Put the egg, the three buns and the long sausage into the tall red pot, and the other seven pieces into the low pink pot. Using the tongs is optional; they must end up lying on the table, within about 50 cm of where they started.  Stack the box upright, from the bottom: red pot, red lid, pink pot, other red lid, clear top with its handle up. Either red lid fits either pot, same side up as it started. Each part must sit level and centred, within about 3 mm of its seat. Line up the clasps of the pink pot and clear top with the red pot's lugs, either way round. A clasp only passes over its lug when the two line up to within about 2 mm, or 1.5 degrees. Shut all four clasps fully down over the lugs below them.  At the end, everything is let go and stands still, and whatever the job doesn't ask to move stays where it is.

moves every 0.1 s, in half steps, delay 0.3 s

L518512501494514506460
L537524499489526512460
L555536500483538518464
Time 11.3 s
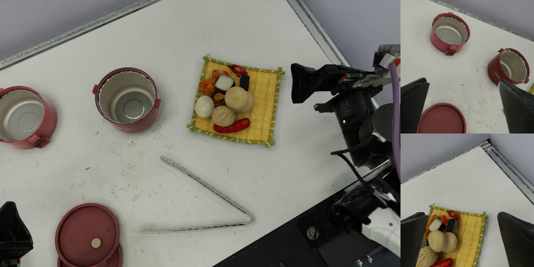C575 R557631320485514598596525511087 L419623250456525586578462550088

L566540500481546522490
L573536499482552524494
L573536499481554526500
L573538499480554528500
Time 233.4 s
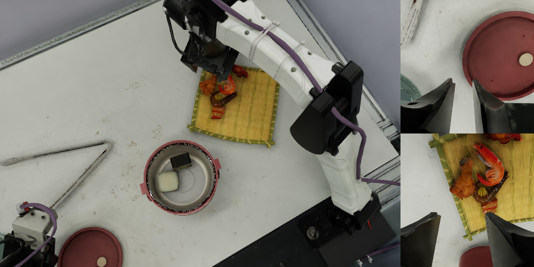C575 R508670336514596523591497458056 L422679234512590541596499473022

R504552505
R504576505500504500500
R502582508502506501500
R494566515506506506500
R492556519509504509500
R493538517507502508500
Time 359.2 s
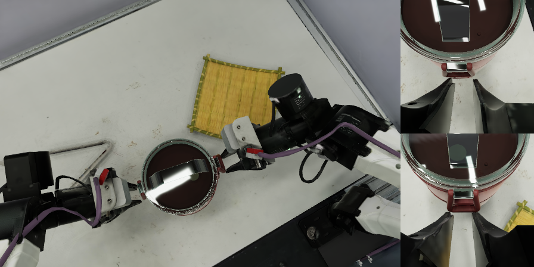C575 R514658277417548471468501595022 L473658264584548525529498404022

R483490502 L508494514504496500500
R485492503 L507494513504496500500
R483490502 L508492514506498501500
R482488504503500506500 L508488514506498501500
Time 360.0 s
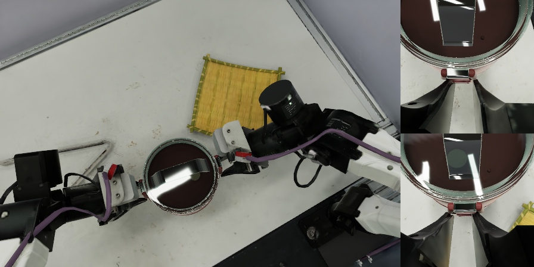C575 R512660275419551472470504595022 L475660265584549525531495405022

R481476506507498513500 L509480512510500499500
R481474506507498513500 L509480512510500499500
R481476506507496513500 L509480512510500499500
R484476505507496513500 L510480510511502497500
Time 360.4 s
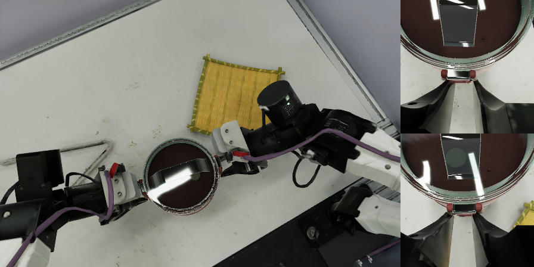C575 R512660275419551472470505595022 L475660265583550525532494405022

R484476505507496513500 L510480510513502498500
R484476505507496513500 L510480510513502498500
R484476505505496512500 L510478510513502498500
R484476505505496512500 L509476509513502498500
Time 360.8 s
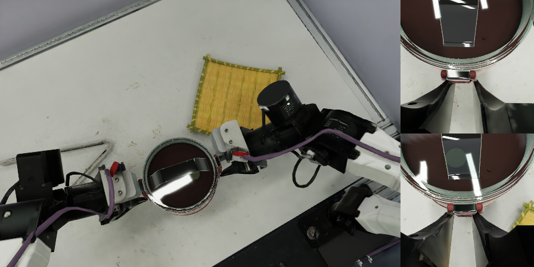C575 R512660276419551472470504595022 L475660265583550526533494406022

R484476505505496512500 L509476509513502498500
R503470511505496512500 L485468503513502498500
R524464518505496512500 L462462495513502498500
R547454523504496514538 L444438490514502492538
R565448524505496512538 L432418488515500485538
R553456506502494508528 L448432490510500485527
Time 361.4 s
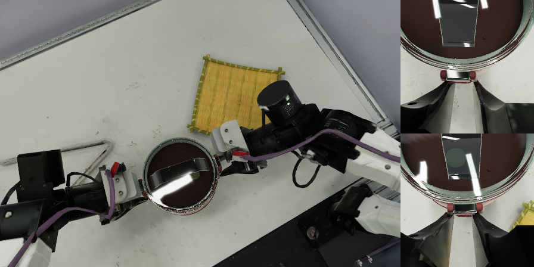C575 R512660276418551472470504595022 L475661265583550525532495405022

R563442498496490511500 L472434485507500479500
R573432496490490518500 L489432483503500474500
R568434496489492517500 L492440489503500477500
R553446486490492515500 L490452497504498484500
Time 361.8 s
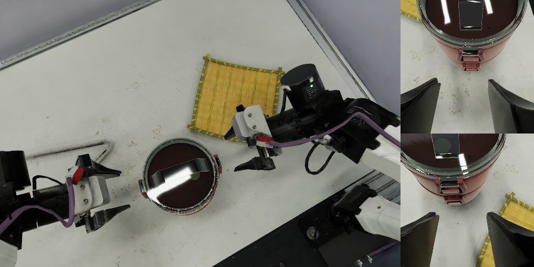C575 R518655282415547476472498596060 L466651265584544530533501406059

R534466466487488511500 L493474496501498489500
R527474467486490508500 L492484498499498493500
R525472479487494507500 L491486500
R523470483489496508500 L490488501
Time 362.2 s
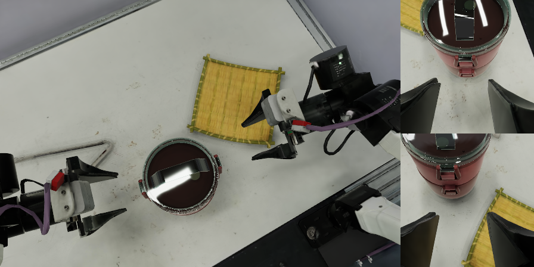C575 R526647286412540476472496596060 L467645264588537529531500405059

R520472484490496506500 L489488503
R517476482488496505500 L492490502
R512480482489496503500 L496494503
R510482482489498503500
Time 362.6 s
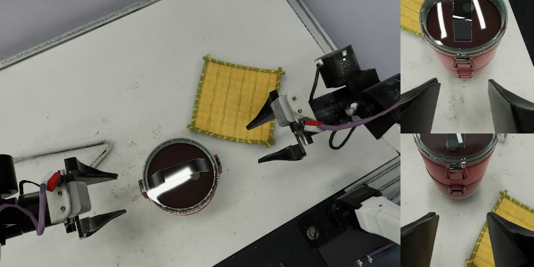C575 R528646285411537473469496595060 L466644263589535529531499405059

R509482484490500501500
R508482486490500501500
R508484486490500501500
R508490486492500502500
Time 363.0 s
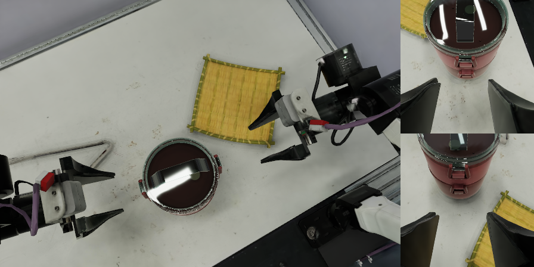C575 R529645284411536471468497595060 L465643264589534530532499405059

R505498487491500500500
R503500490
R501502494
hold
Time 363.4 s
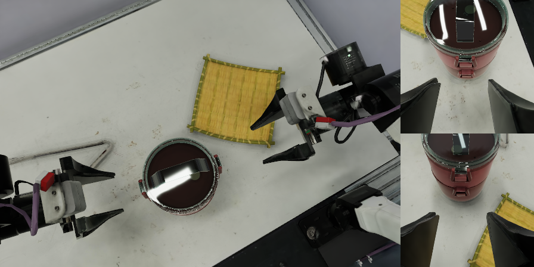C575 R530643283411534470468498595060 L465643264589534530532499405059

hold
hold
hold
hold
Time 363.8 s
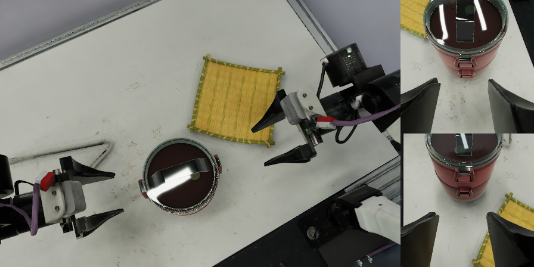C575 R530643283411534470468501595060 L465643264589534530532499405059

hold
hold
hold
hold
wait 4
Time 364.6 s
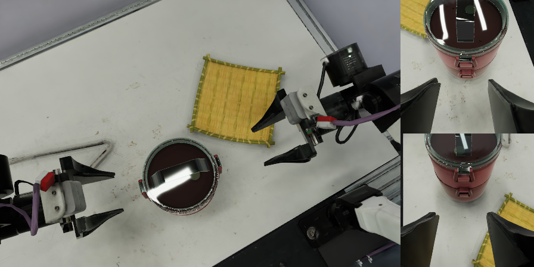C575 R530642283411534470468500595060 L465643264589534530532500405059

done
